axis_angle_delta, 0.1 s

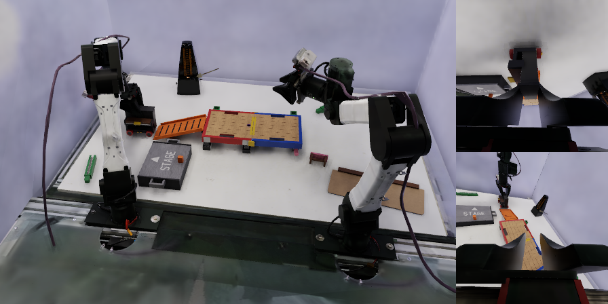R 345 -80 260, 46 89 3, 82 -43 39, 33. L 405 387 78, 5 -15 -99, 100 3 5, 29. Camera -714 -79 863, 77 11 -63, 14 -99 0

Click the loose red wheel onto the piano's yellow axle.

right position: 0.0 0.0 0.0; rotation: -0.03 0.05 1.00 0.1; gripper: 3.4
left gripper: 4.4
